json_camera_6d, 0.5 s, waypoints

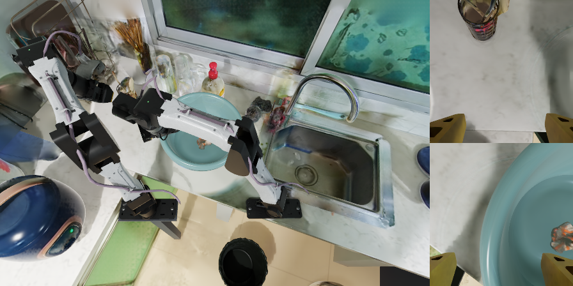R -183 -46 768, -8 7 99, 94 -34 10, 65. L -387 -158 757, 18 12 98, 96 18 -20, 61. Camera 849, 1 -49 -87
{"right": {"position": [-0.183, -0.046, 0.768], "rotation": [-0.341, -0.939, 0.042, 0.937, -0.336, 0.100], "gripper": 0.065}, "left": {"position": [-0.387, -0.158, 0.757], "rotation": [0.197, -0.977, 0.085, 0.964, 0.177, -0.200], "gripper": 0.061}}

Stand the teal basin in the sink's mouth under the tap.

{"right": {"position": [-0.184, -0.037, 0.759], "rotation": [-0.365, -0.930, 0.049, 0.924, -0.356, 0.139], "gripper": 0.066}, "left": {"position": [-0.387, -0.158, 0.757], "rotation": [0.197, -0.977, 0.085, 0.964, 0.177, -0.200], "gripper": 0.061}}
